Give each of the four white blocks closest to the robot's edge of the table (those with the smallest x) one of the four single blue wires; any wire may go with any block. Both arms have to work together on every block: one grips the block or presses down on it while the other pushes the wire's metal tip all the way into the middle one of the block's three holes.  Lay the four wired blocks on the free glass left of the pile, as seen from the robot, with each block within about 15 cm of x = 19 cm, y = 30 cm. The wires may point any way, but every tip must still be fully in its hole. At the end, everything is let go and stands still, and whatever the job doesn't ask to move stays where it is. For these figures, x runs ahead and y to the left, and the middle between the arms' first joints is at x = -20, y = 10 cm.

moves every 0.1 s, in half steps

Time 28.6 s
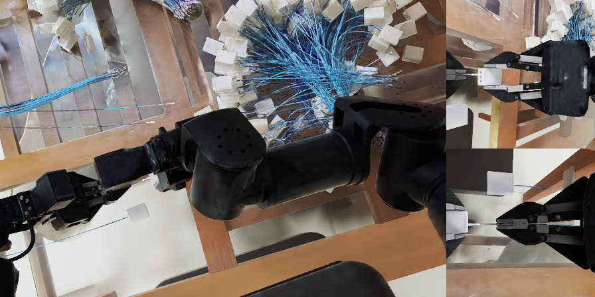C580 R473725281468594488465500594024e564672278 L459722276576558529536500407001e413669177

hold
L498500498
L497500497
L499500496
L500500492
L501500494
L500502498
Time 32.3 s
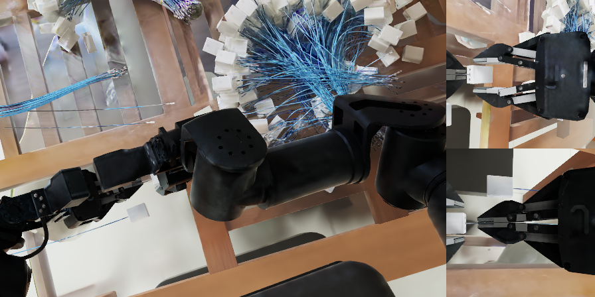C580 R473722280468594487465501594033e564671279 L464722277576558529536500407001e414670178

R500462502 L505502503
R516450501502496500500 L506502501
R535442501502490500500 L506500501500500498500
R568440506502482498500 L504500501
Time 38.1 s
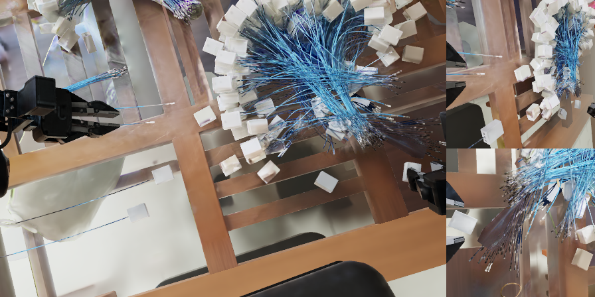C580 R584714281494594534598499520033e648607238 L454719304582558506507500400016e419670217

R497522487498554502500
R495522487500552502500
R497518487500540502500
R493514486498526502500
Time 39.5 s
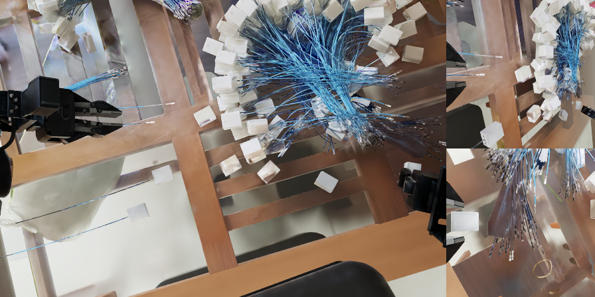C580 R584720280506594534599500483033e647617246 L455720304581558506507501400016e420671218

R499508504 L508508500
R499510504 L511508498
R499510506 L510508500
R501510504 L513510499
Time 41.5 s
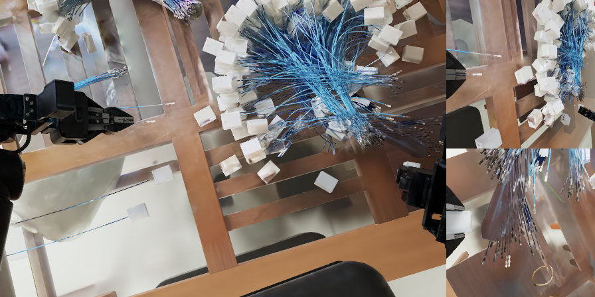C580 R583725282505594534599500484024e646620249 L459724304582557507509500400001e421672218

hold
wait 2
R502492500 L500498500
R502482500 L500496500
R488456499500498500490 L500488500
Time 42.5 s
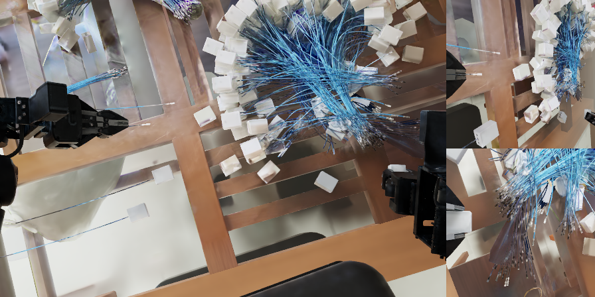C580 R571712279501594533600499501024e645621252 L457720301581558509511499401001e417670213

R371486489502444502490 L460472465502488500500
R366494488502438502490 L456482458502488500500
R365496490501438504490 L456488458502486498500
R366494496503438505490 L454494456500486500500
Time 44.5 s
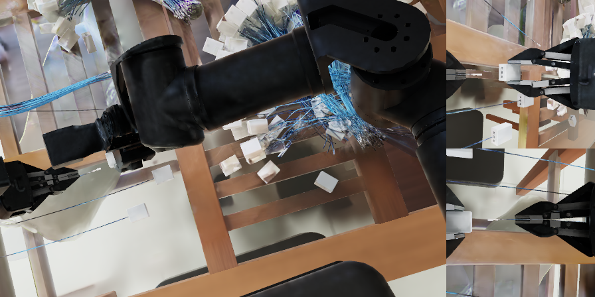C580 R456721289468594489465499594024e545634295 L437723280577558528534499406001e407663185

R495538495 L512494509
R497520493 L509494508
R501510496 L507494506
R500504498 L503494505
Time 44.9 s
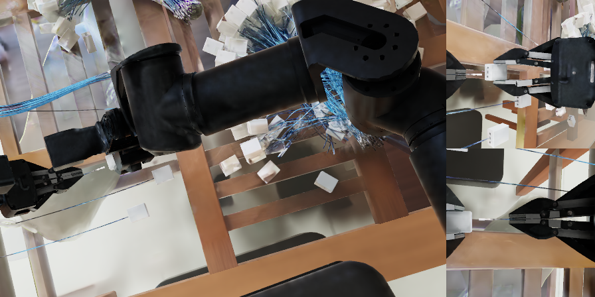C580 R455724288468594488465500594024e544637294 L438723281577557528534499406001e407664185

R500504498 L501494504
R502504498 L501494504
R503504497 L501496504
R503504497 L499496504
R503504497 L499496504
R502504498
R502504498
R503504497
R503504497 L500500502
R502504498 L497500503
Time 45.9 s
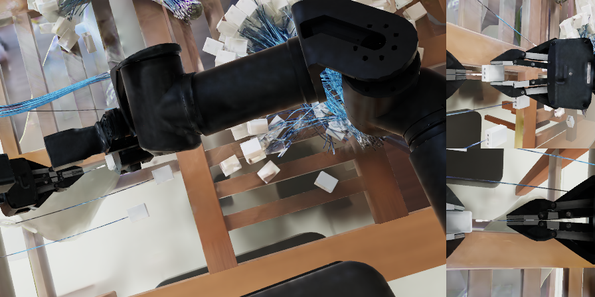C580 R455724288468594488465499594024e544637294 L438722281577557528534500406001e407664185

R502504498 L499500504
R502504498 L502500502
R502504498
R502504498
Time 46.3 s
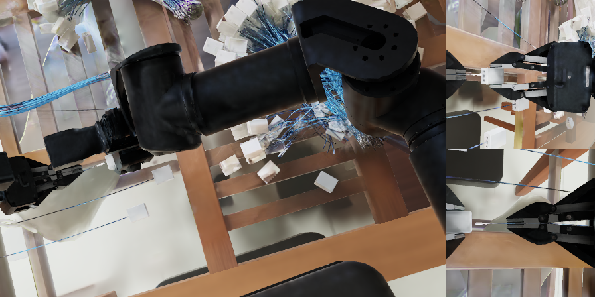C580 R455724288468594488465500594024e544637294 L438722282577557529535500406001e407664186

R502504498
R502504498
R502504498
R502504498
R502504498
R502504498
R502504498 L502500498
R502504498
R502504498 L502502500
R502504498 L502502500
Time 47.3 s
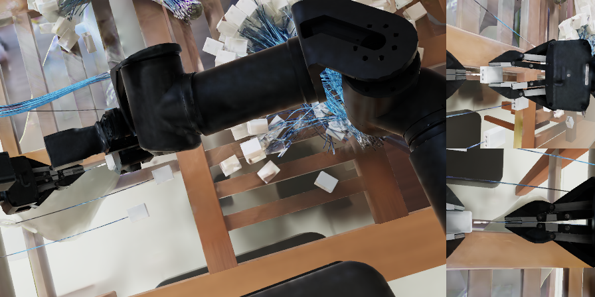C580 R455724288468594488465500594024e544637294 L439722282577557528534500406001e407664186

R502504498
R503504497
R502504498
R502504498
R502504498
R502504498
R503504497
R502504498
R502504498
R502504498 L502500498
R502504498 L504500501
R503504497
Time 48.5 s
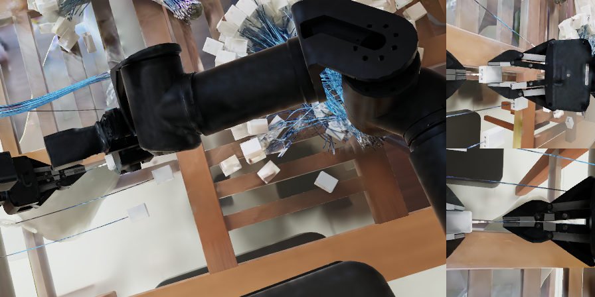C580 R455724288468594488465500594024e544637294 L439722282577557528535500406001e407664186

R503504497 L504500501
R502504498 L506500501
R502504498 L506500501
R502504498 L505500503
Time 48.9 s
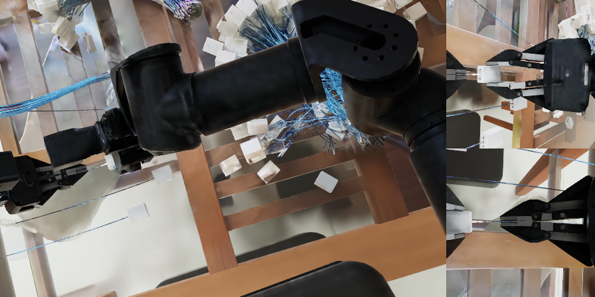C580 R455724288468594488465500594024e544637294 L440722282577557528535500406001e407664186

R502504498 L509500504
R502504498 L511500504
R503504497 L511498504
R502504498 L511498506
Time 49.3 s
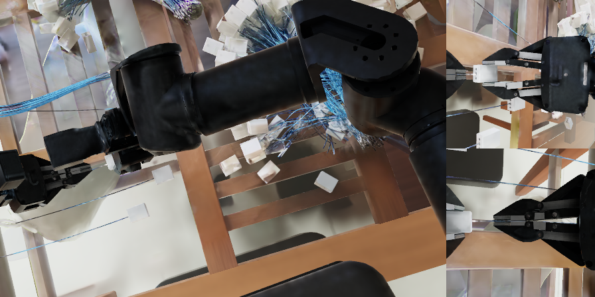C580 R455724288468594488465500594024e544637294 L442722283577557528535500406001e408665186

R502504498 L511498506
R503504497 L509500504
R503504497 L505500503
R502504498 L503500503
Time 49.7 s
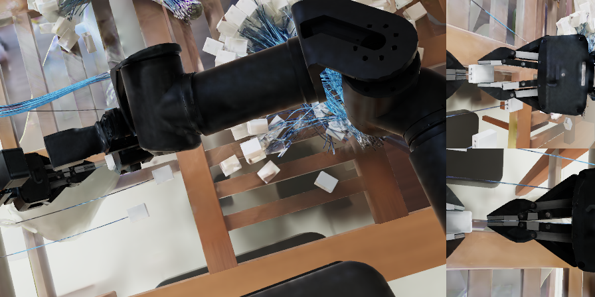C580 R455724288468594488465500594024e544637294 L443722283577557528535500406001e408665186

R502504498
R502504498
R502504498
R503504497
R502504498
R502504498
R503504497
R503504497
R502504498500500500514
R502504498500500500510
R503504497500500500508
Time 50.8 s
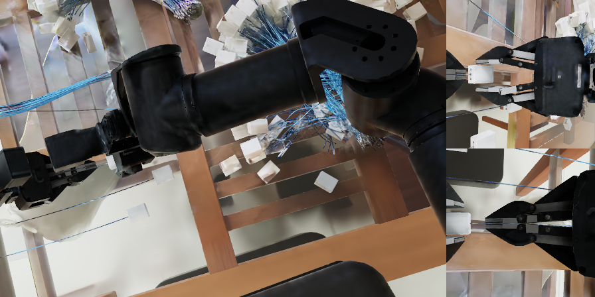C580 R455725288468594488465500594032e544637294 L444722284577557528534500406001e408665186

hold
hold
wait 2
R500488500
R500478500 L502500500
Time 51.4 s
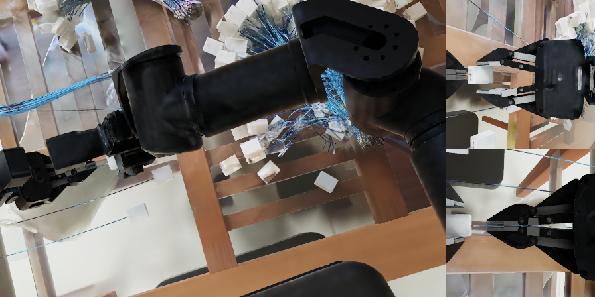C580 R456724287468594488465500594033e544637294 L444722284577557528534500406001e408665186

R497466503 L502500500500500498500
R497458505 L502500500
R514446503500504500500 L502502500
R531438500500510500500e539498517 L504502501500500498500
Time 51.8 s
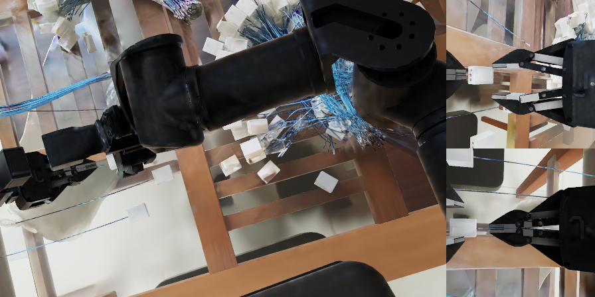C580 R458716287469594489467500594033e548635296 L444722284577556529535500406001e408666187

R562434499502518502500e570516519
R586436488499524504500
R614464485498530502500 L500500498500500498514
R624488485498534502500 L500500498500500498512
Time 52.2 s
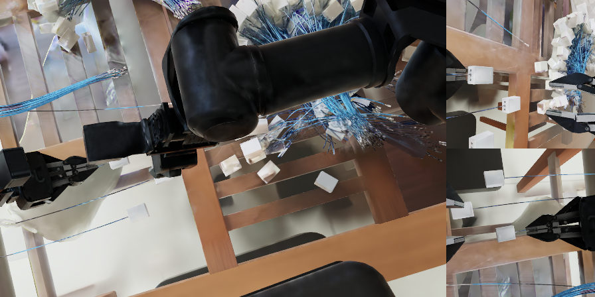C580 R477706286466594496485498599033e566640299 L444722284578556529535500406006e408666187

R633504481496536501500 L500492498500500500509
R633504481498538502500e641514489 L500484500
R636506484498538500500e649490482 L503480507500500500506
R643506489500536498500 L504482511500502500506
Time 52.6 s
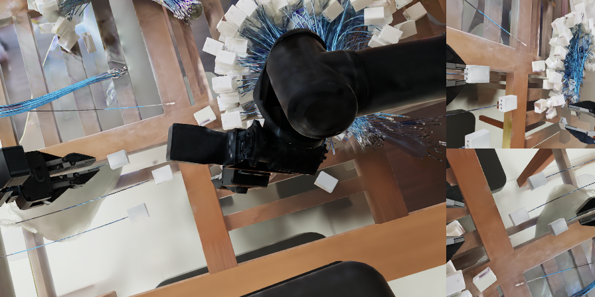C580 R503706282465594504512500599033e593644295 L445720284578556528534499406014e408666188

R640504487500536498500 L522480539502510500500
R639504480498536498500 L540480564502516502500
R637504482498536500500 L555482589502520500500
R636506484498536500500 L557488598502522500500
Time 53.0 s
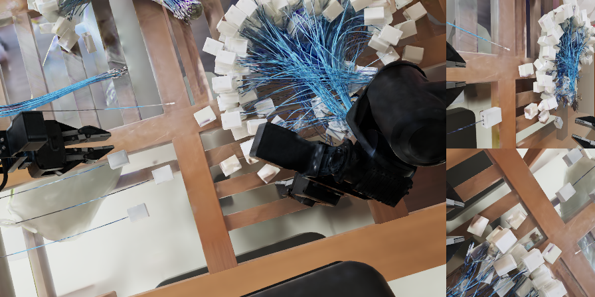C580 R530706279467594513536500593033e621639282 L453718296580557518523499403016e413669201

R616528484498530498500 L554494593502520502500
R595548485498524498500 L547498586502518502500
R567554484496516499500 L532500562502512500500
R550554484497512497500 L524500542502508500500
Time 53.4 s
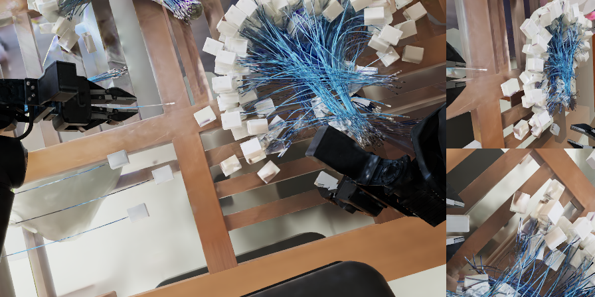C580 R546714278470594518550499587033e636632268 L462718310582557510512500401016e421670220

R527536487498508498500 L508502522
R517520489 L506500511
R507506495 L501502504
R503502497
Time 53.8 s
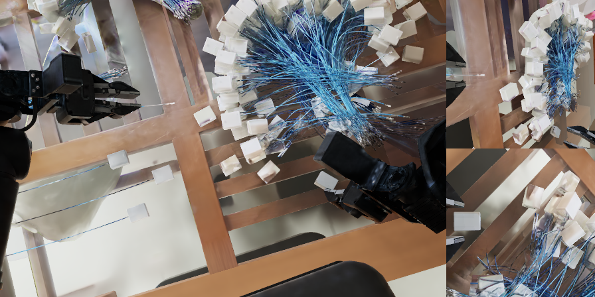C580 R549718277471594519552499585033e637631266 L463719312582557509511500401016e423670224

hold
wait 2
R493512503 L508508502
R489522506498496500500 L516518501
R487526505 L522522501
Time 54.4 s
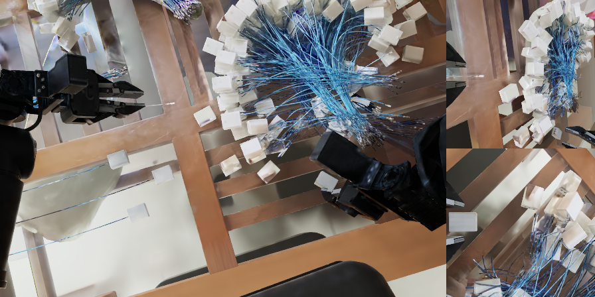C580 R548721277471594518551500586033e636633267 L465720313581557509511500401016e424670224

R489526506 L521524498
R491520502 L517520497
R492516500 L513516499
R493510503 L506510499
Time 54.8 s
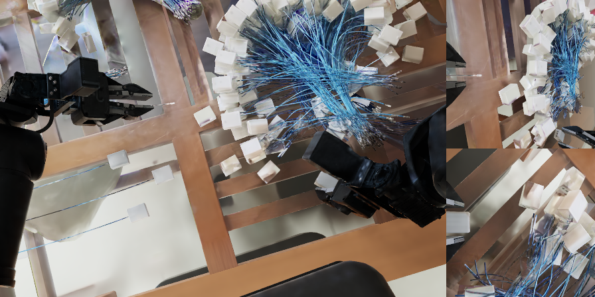C580 R546724278471594517551500586033e634636269 L468724313581557509510500401016e426672225

R496506501 L504506499
L502504498
L502504498
R500502502502502500467 L502502498500502500484
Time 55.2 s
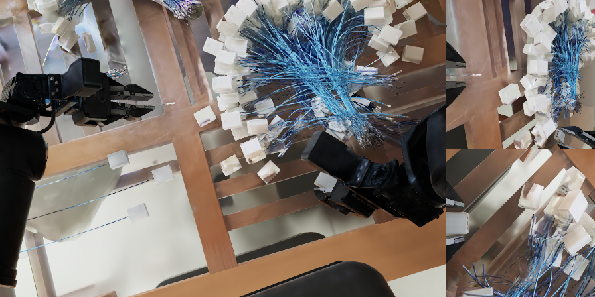C580 R546725278471594517551500586028e634637269 L468724313581557509510500401013e426672225

R500502502502502500467 L500502498500502500484
R500502498500500500477 L500502500498500500491
R502500498500500500477
R502500498500500500477
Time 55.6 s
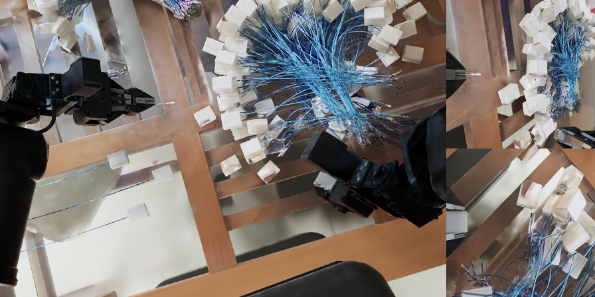C580 R546725278471594518551500586024e634637269 L468724313582557508510500401001e426672225

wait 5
R500492500 L498498500
R500484500 L498494500
R487460501 L495484497
R476440505502498500490 L491476494502498500500
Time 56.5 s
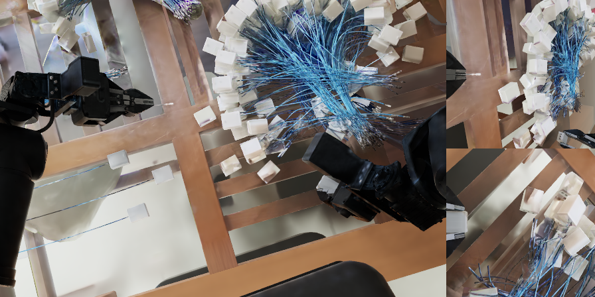C580 R546720276472595516551501586024e633637270 L467723312581558508510499401001e425671224

R439436499503488503490 L475468482502492500500
R407440495505480503490 L459462473502486498500
R377460492503470505490 L442472463502482500500
R364480498505462505490 L437482458502482500500
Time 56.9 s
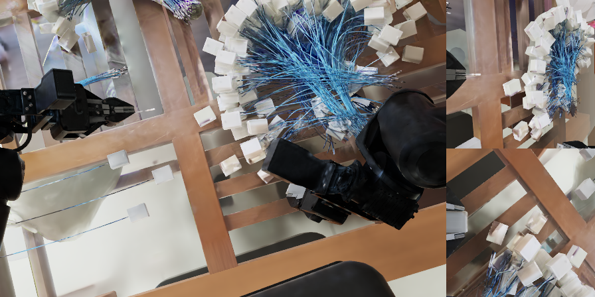C580 R529712274469595511537501593024e619644281 L459718306580558516520499402001e418671213

R360492505503460505490e354562569 L441494459502484500500
R361494509502460502490e351544558 L449502463502484500500
R360492525501462504490 L461508471502488500500
R361492538503460505490 L470514477500490500500
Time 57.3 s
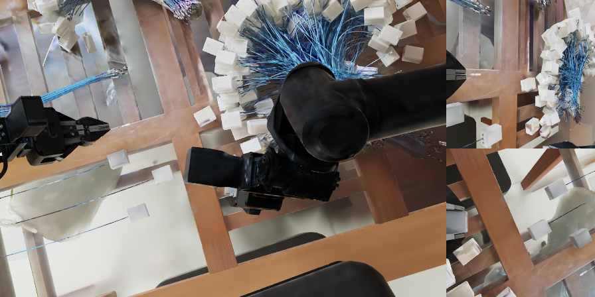C580 R503713276467594502508501600024e592651292 L449719299578558524530499405001e413669202

R372494555503462503490 L475512484502492498500
R377494562502462502490 L475512484502492498500
R386492574502464502490e400420536 L480510490502494500500
R392492585504460501490e407398535 L486506491500496500500
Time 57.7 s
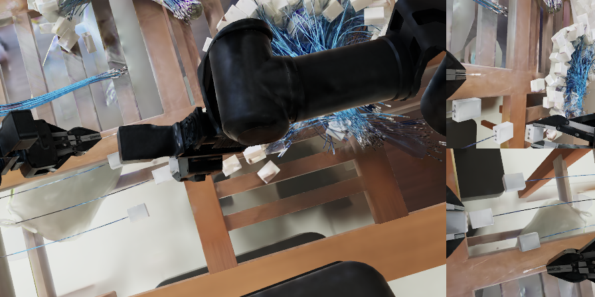C580 R480714286466593491482503598024e570645297 L445722296577558527534499406001e412669199

R407504601508464500490e414414521 L500500500
R420516599508470500490e418444503 L509498508
R448536573507484497490 L516496510
R468548546502494498490 L518494510
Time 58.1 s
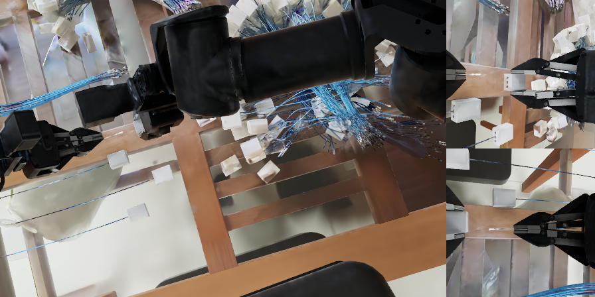C580 R466719303468594488465500594024e557636299 L446723297577558528535499406001e412670198

R484540519 L514494509
R497530505 L512494509
R496514499 L509494506
R496506499 L507494506
